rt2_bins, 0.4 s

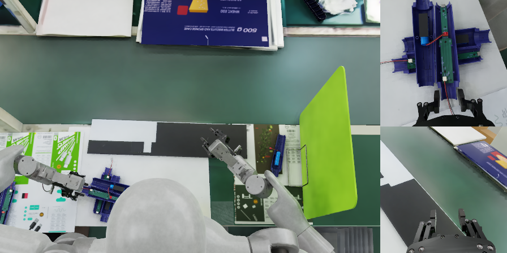R 389 -111 136, 75 56 -36, 66 -66 36, 37. L 228 338 37, -14 -50 -86, -96 26 1, 31. Camera 24 -31 1277, 33 -1 -94, -1 -100 1

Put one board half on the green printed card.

0 128 128 128 128 128 128 121 128 128 128 128 128 128 255
